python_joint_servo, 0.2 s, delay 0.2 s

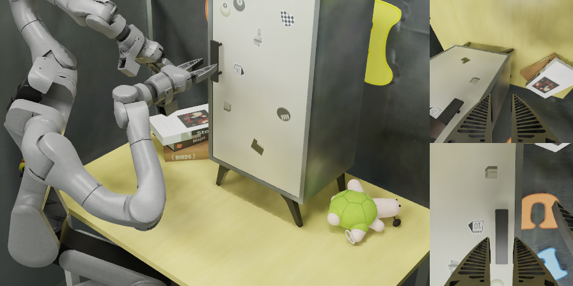R joints -13 -27 -47 -148 -85 38 64, 444 202 520, 67 74 0, -74 67 0, 50. L joints -151 36 165 -155 -43 18 -59, 344 269 442, 62 25 -74, -68 64 -36, 39. Camera 441 -1708 1419, 1 85 -53, 100 -2 0
right.servo_j([-0.221, -0.473, -0.822, -2.577, -1.478, 0.663, 1.109])
right.gripper.move(0.050)
left.servo_j([-2.635, 0.626, 2.874, -2.707, -0.743, 0.307, -1.037])
left.gripper.move(0.039)

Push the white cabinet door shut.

finish()
